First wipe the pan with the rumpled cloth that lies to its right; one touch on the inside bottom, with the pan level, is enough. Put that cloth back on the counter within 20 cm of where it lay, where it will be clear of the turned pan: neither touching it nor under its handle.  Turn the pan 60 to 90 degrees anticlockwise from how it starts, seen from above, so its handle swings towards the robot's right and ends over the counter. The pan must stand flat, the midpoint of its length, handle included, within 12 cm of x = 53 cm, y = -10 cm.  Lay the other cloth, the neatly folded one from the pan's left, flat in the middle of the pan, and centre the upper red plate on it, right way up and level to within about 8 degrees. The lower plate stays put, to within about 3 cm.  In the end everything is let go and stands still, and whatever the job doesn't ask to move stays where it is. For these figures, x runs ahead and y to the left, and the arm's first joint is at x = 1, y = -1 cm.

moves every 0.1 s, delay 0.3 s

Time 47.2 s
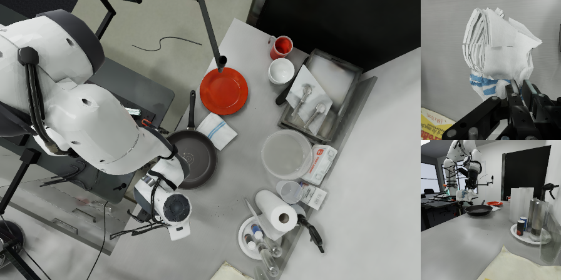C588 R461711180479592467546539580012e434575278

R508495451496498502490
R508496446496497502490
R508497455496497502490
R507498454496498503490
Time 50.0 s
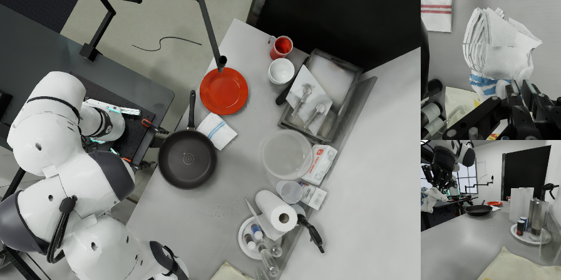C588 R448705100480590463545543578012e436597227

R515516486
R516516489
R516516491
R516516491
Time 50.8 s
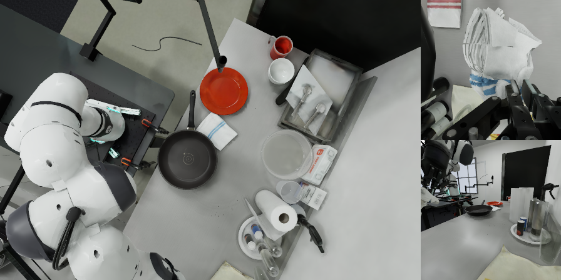C588 R447705090479590462545543578012e434603220

R517517502
R517517503
R514515502
R509510500
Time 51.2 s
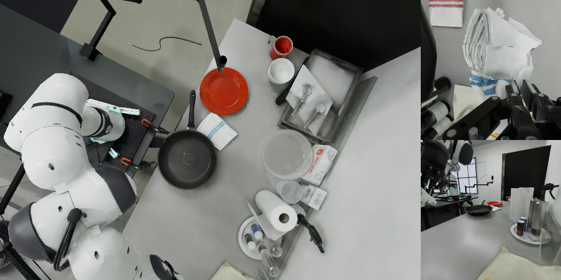C588 R447705088479590462545543578012e434605219

R504504500
hold
R499496500
R498496501
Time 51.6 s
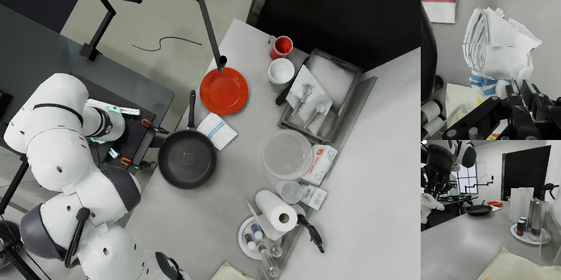C588 R451710089479591464544542580012e435608218

R497497501
R498498502
R498499502
R499499503
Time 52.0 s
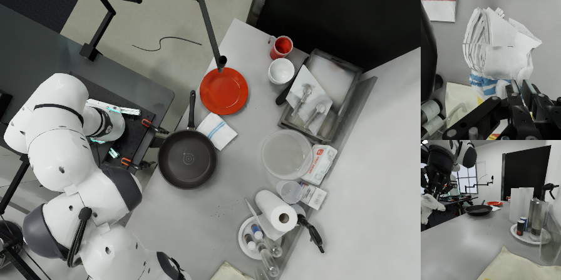C588 R452710088479591463544542580012e435609218

R500499503
R500499503
R500499503
R499499503
R499500502
R499500502
R500502517
R502504532
R505505544501500499490
R505503537
R504502538
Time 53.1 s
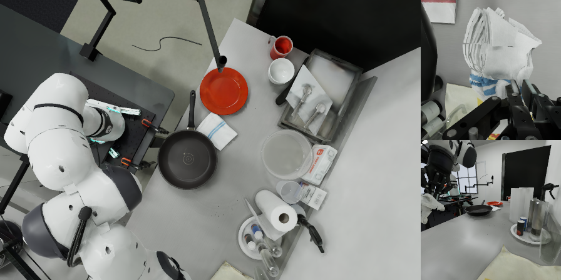C588 R451710091478591464544542580012e436607220

R502501539
R501502543499500498490
R500501534
R501500536
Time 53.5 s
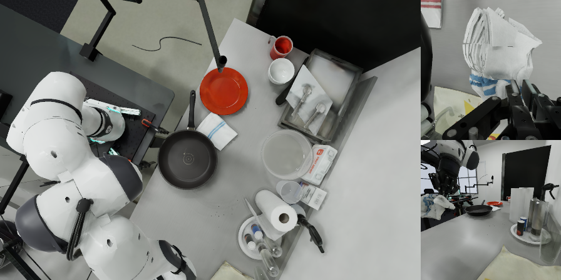C588 R454712103479592466544540581012e438601226

R501500537
R502500542499500499490
R502499532
R503498533
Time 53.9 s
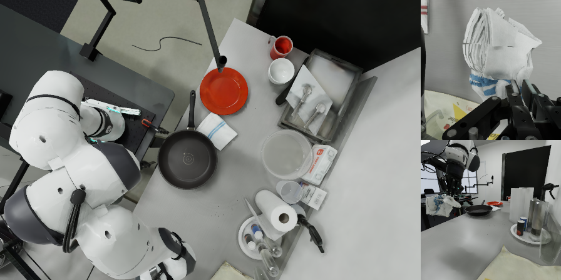C588 R455714114480593468545538581012e439596232

R502498534
R502499538498499499490
R503498529
R504497531
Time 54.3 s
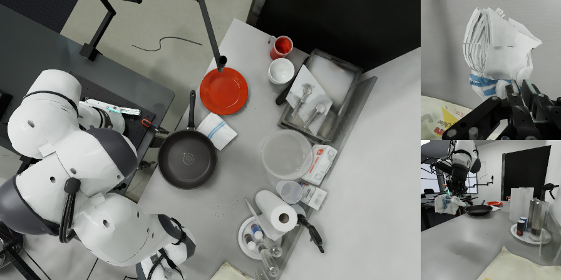C588 R456716126480593469546536581012e440591238

R504497532498499499490
R504498537
R504497527
R505497529498498498490
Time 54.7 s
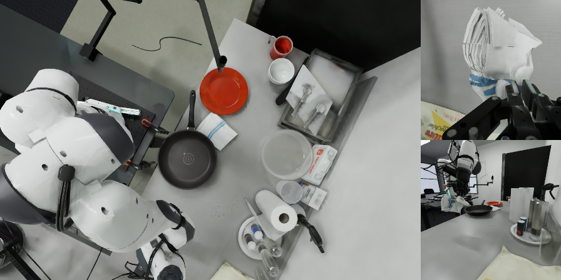C588 R457718138481594471546535582012e440587244

R505497530498499498490
R506497535498499498490
R506495525498499498490
R507496527498499498490
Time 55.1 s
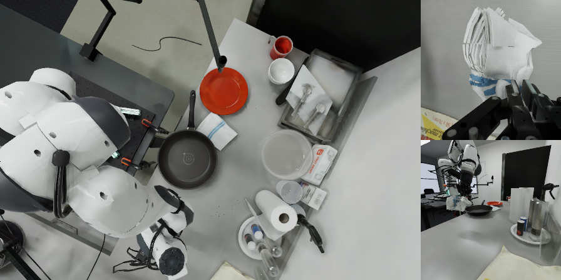C588 R458719150481594472546534582012e439584250

R507496528498499497490
R507497533498499497490
R507496524497499497490
R508496526497499497490
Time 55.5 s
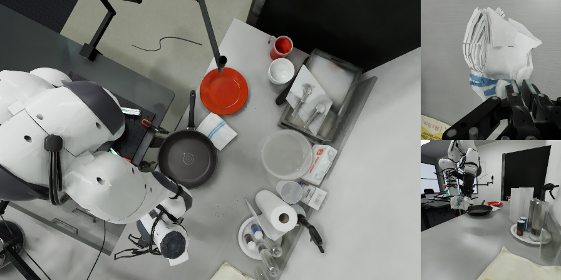C588 R459721162481594473546533583012e438581256

R509496528498499497490
R510497533498499497490
R509496524498499497490
R510496525498499497490
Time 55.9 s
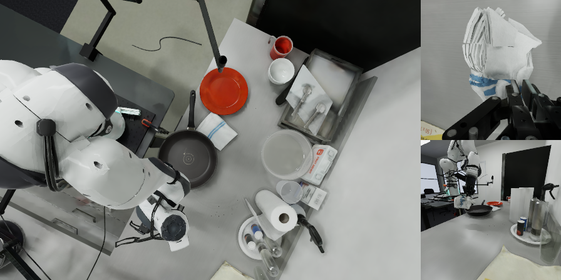C588 R460722174482595474546531583012e437578261

R510496526498499497490
R511497531498499497490
R511496522497499497490
R512496524498499496490
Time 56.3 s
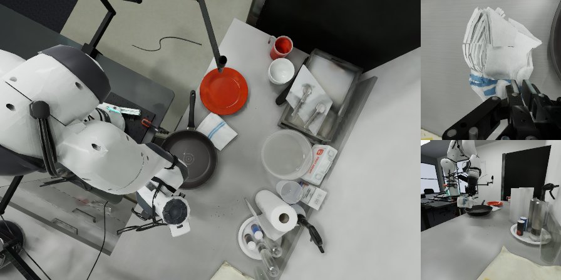C588 R461724187482595476546530584012e436576267

R512497526498499496490
R513497531498499496490
R513496523498499496490
R514497525498499496490
